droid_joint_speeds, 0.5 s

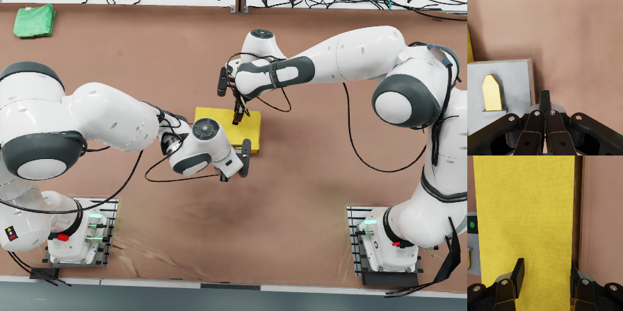R joints 28 39 21 -101 11 134 -47, 391 -5 69, -30 21 -93, 95 -6 -32, 50. L joints -59 24 -9 -135 -6 168 34, 191 11 32, -2 -18 -98, -99 12 0, 0. Camera -142 -15 1094, 35 1 -94, 2 -100 -1

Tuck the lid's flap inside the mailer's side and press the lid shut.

[0.03, 0.01, -0.05, 0.03, -0.06, 0.03, 0.02, 0.43, 0.00, 0.00, 0.00, 0.00, 0.00, 0.00, 0.00, 1.00]
